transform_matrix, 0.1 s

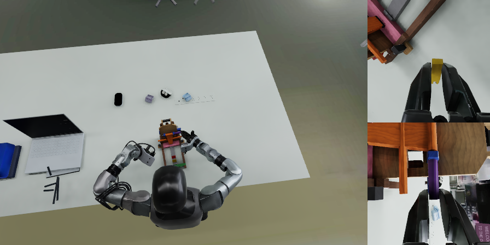R 360 -49 99, 69 66 -29, 39 0 92, 12. L 249 148 88, 8 -33 -94, -76 59 -27, 12. Camera 24 -35 1083, 38 -3 -93, -7 -100 0
right matrix: -0.610 0.390 0.690 0.360 0.750 0.001 0.662 -0.049 0.258 0.921 -0.293 0.099; gripper: 0.012
left matrix: -0.646 -0.759 0.079 0.249 -0.735 0.591 -0.332 0.148 0.205 -0.272 -0.940 0.088; gripper: 0.012

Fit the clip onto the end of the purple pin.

right matrix: -0.608 0.390 0.692 0.360 0.751 0.001 0.660 -0.049 0.257 0.921 -0.293 0.099; gripper: 0.000
left matrix: -0.581 -0.811 0.075 0.265 -0.717 0.466 -0.518 0.129 0.385 -0.354 -0.852 0.111; gripper: 0.000
